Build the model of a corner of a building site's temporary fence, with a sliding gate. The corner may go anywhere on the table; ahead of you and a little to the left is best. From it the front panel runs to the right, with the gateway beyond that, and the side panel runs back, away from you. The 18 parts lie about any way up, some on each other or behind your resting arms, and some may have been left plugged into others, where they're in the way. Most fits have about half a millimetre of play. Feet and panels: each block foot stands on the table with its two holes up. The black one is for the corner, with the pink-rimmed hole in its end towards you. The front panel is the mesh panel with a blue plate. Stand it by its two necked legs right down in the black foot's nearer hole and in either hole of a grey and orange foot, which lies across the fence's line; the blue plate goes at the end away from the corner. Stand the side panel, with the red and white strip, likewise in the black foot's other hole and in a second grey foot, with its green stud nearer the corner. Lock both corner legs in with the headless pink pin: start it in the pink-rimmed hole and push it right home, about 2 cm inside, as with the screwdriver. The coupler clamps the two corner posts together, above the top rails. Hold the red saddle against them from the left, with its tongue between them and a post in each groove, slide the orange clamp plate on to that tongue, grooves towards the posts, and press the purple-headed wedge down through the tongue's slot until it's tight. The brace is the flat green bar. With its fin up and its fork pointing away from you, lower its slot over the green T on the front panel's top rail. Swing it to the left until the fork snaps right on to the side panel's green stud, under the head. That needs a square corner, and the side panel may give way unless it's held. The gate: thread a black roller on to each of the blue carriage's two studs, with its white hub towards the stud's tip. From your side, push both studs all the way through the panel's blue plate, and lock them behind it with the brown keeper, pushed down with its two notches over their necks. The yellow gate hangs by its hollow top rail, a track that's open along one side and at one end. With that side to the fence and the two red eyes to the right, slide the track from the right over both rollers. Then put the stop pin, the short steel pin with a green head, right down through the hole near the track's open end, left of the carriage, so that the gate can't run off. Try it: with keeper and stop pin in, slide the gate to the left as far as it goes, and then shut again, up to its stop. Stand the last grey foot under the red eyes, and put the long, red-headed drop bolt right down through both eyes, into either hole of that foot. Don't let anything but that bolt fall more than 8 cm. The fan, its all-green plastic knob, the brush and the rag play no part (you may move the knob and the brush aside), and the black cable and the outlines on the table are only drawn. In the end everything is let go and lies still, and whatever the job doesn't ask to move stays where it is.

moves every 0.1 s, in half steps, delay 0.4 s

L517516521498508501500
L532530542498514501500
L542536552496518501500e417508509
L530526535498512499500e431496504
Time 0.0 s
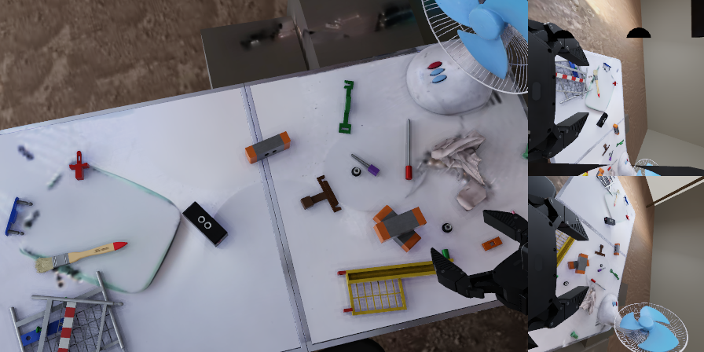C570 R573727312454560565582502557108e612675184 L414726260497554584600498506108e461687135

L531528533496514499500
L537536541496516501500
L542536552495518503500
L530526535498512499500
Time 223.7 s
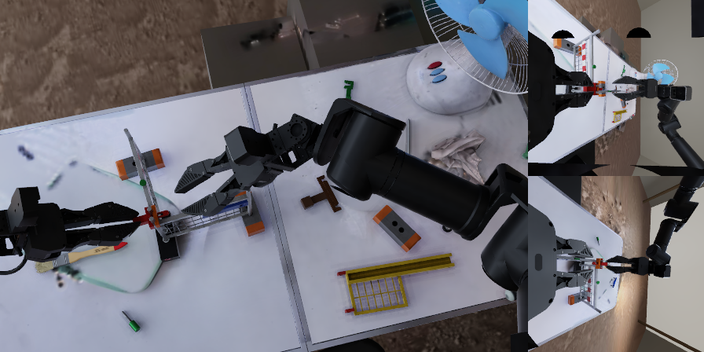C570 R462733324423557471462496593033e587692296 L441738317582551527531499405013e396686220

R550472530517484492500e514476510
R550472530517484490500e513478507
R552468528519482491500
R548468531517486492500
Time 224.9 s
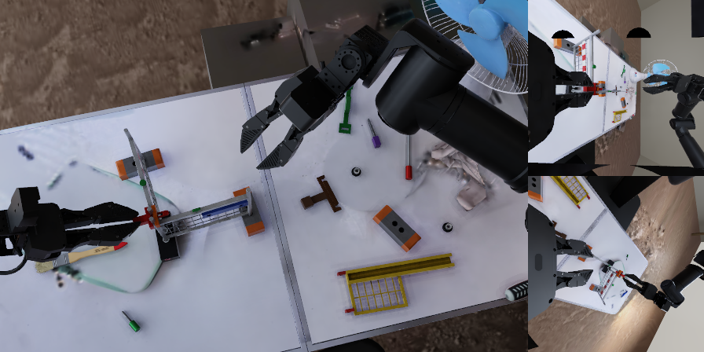C570 R493715338448581472428477565032e597674304 L441738317582551527531499405013e396686220

R543498524515486491500
R541518523512488493500
R548538523515484491500e512482501
R554544525515486490500e515480500
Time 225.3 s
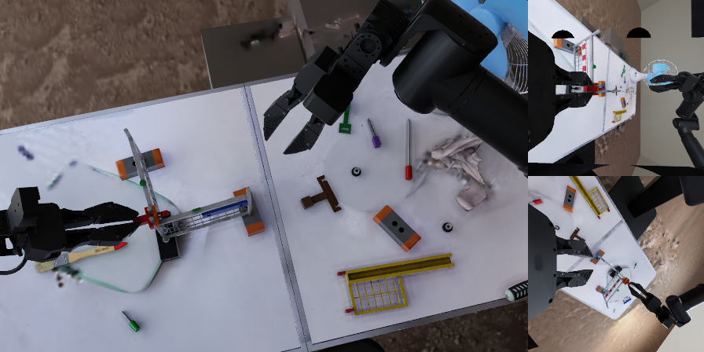C570 R503711343458588476418475552032e599670305 L441738317582551527531499405013e396686220

R552548524513486489500
R546554522513484491500
R548560523513486491500
R530542510508492494500
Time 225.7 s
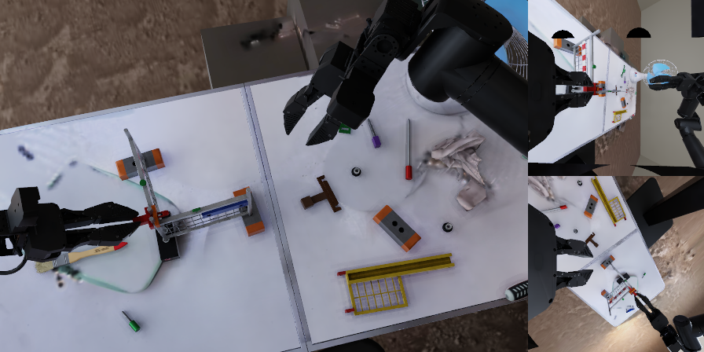C570 R512715348465592482412474539032e600667305 L441738317582551527531499405013e396686220

R532542511508490494500
R541552517512486493500e502494501
R549564519513486489500e502498501
R536540512508492492500
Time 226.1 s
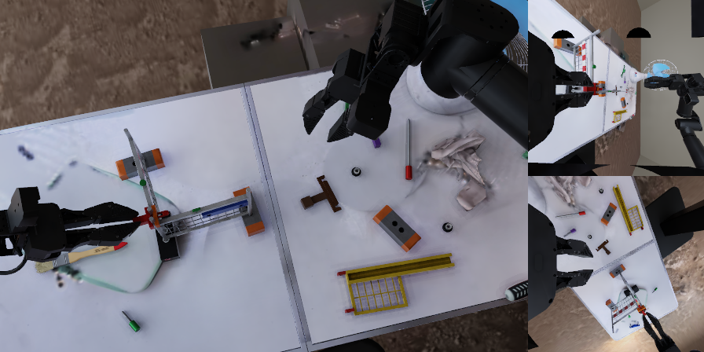C570 R521724353472595488407476528032e601667305 L441738317582551527531499405013e396686220

R532536513508490494500
R541552517510486492500
R547562517511486490500
R531542508506492493500
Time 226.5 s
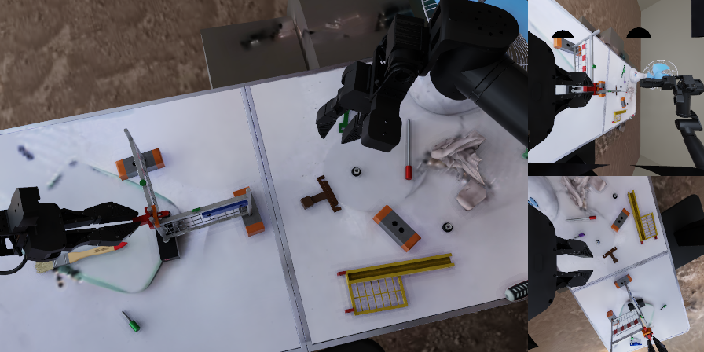C570 R528733356478597495404479517032e602667304 L441738317582551527531499405013e396686220

R531542508508490494500
R537552516512486493500
R548562515513486491500
R531540508506490493500
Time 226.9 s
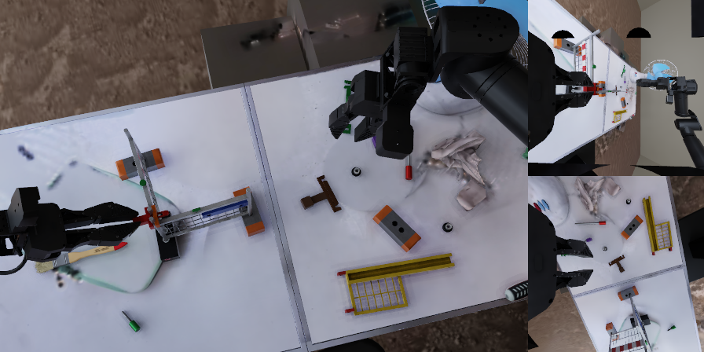C570 R536742360483599501402483507032e602667304 L441738317582551527531499405013e396686220

R533540507506490493500
R539550517512488493500
R546556514513486491500
R536542505506490491500
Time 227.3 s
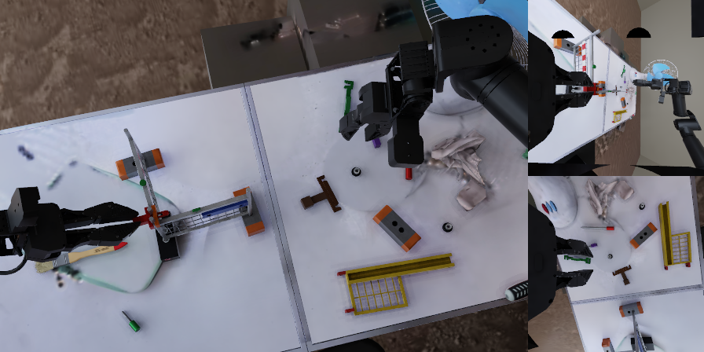C570 R542751364487599508401487497032e602669304 L441738317582551527531499405013e396686220

R526534505504492493500
R523534506505492495500
R524532504505492495500
R522528502503494495500
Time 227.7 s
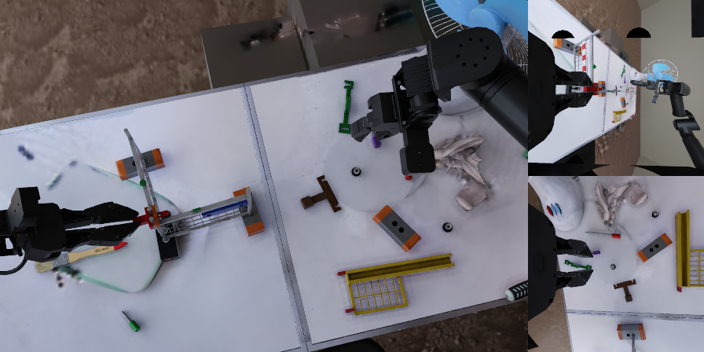C570 R549759367491598516401493488032e602670303 L441738317582551527531499405013e396686220

R516522500503496497500
R515518500
R513516499502498499500
R513516499503498497500
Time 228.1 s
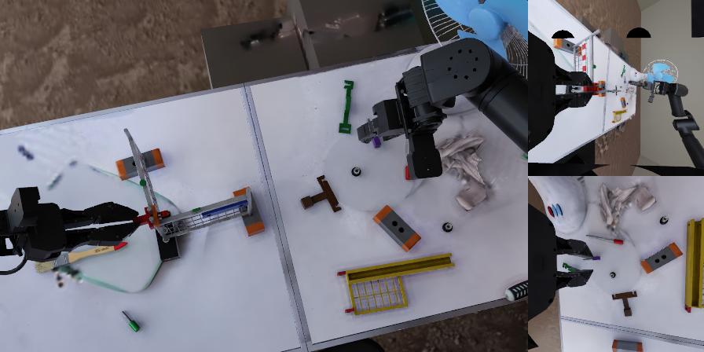C570 R554765369493598520402497482032e602670303 L441738317582551527531499405013e396686220

R511516497
R509514496501496498500
R511514499
R509512498
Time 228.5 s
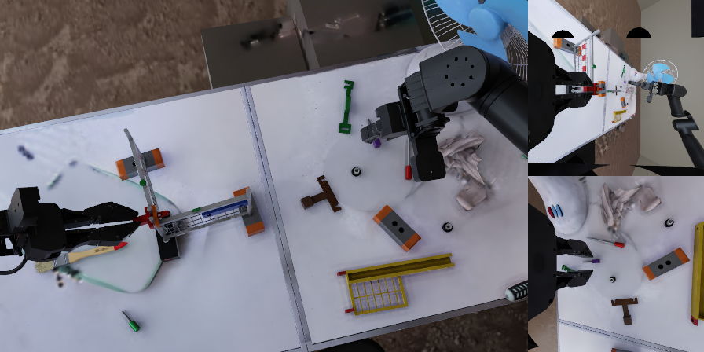C570 R556767371494597522402498480032e603671302 L441738317582551527531499405013e396686220

R507508496
R503506495
R502504494
R502504494
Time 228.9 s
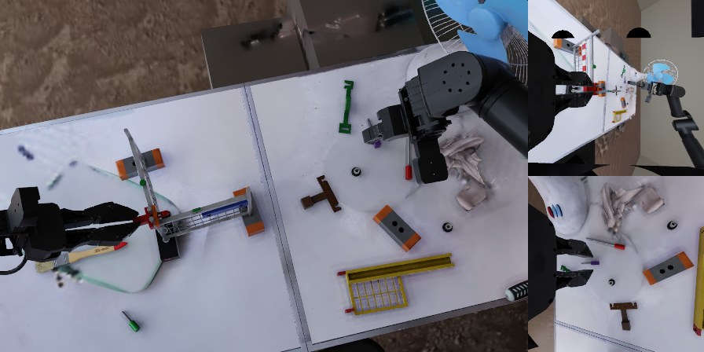C570 R557769371494597523402499478032e603671302 L441738317582551527531499405013e396686220

R502504494
R503506497
R503506497
R503504497
R501504496
R501504496
R501504496
R501504496
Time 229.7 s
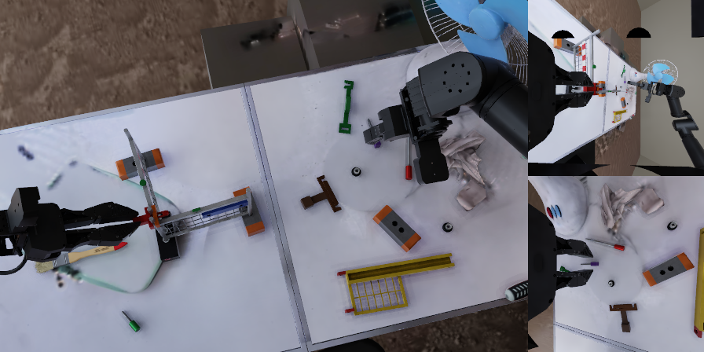C570 R558770371494597523402499478032e603671302 L441738317582551527531499405013e396686220

R501502496
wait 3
R499516502
R497526505500498500500
R497530505
R497518503
R499514504
R498514506
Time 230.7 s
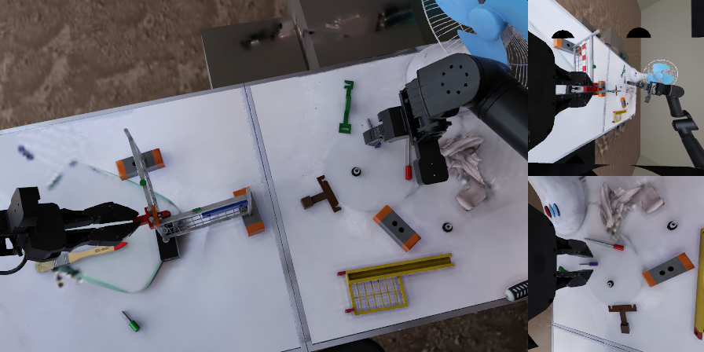C570 R558771371494597523403499477032e602672302 L441738317582551527531499405013e396686220

R499514504
R499510504
R501510504
R499512504
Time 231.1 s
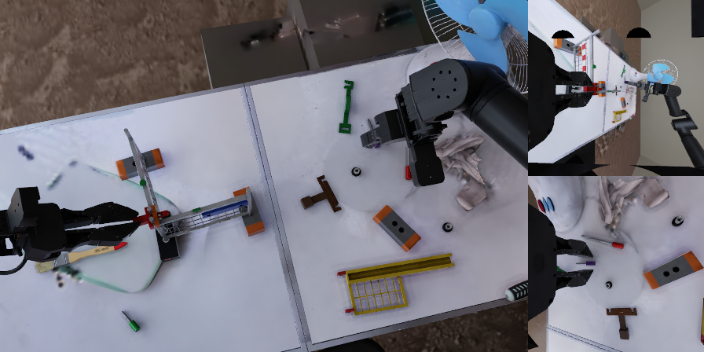C570 R557775371494597523403499477032e600673303 L441738317582551527531499405013e396686220

R499512504
R499508504
R501504502500500500468
R499502502502500501468
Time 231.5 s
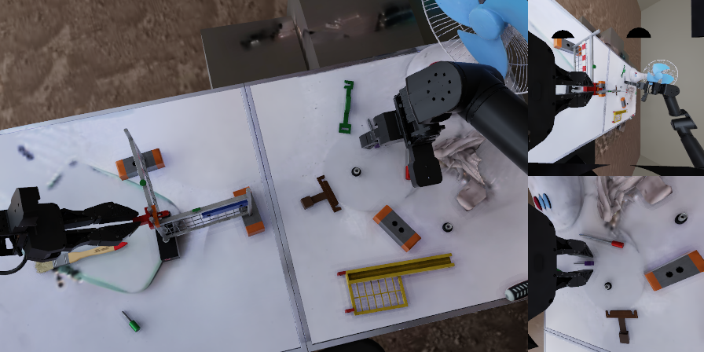C570 R557778372494597523403499477032e598674303 L441738317582551527531499405013e396686220

R499500502502500499477
R504500501501500498489
R504500501500500500489
R502500501500500500489
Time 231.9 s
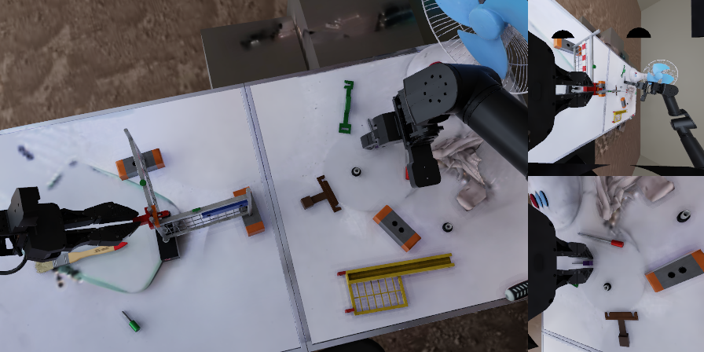C570 R557779372494597523403499477018e597674303 L441738317582551527531499405013e396686220

hold
hold
hold
hold
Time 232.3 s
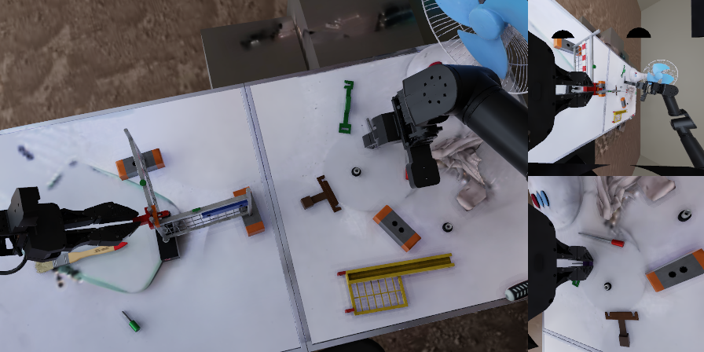C570 R556779372494597523403500477012e598674303 L441738317582551527531499405013e396686220

R502476501
R500450500
R468430487490510508490
R439424471479518515490
R423426463476520519490
R424430459475522518490
R423432455473522518490
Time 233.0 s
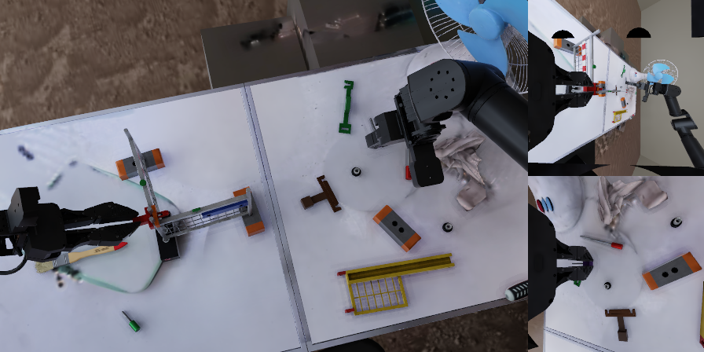C570 R557774370495598520402500478012e599673303 L441738317582551527531499405013e396686220

R424434457473524518490
R423432455473522518490
R424434451473522518490
R440452461478518513490e506516491
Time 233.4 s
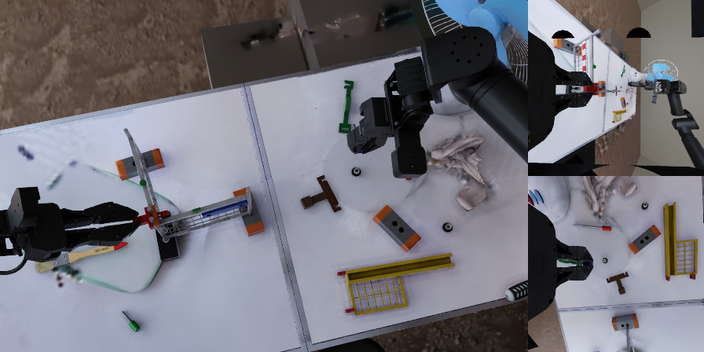C570 R543760360486599503401486494012e598672304 L441738317582551527531499405013e396686220

R453468473485514510490e502518492
R453472475485512510490
R457470476485512510490
R446472475480516513490
